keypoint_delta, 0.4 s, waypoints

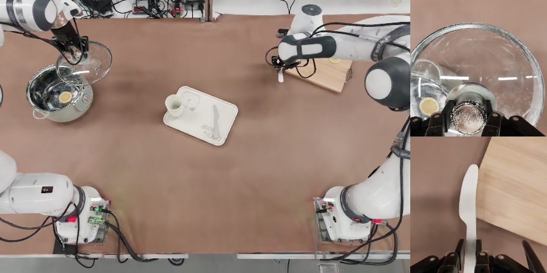R 354 995 704, -2 100 -1, 100 2 -6, 17. L -535 835 674, -4 100 -3, 100 4 6, 42. Camera 1048, -1 94 35, 100 1 0

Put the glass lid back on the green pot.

R385486408523500503490498506 L385492416468497509550502507
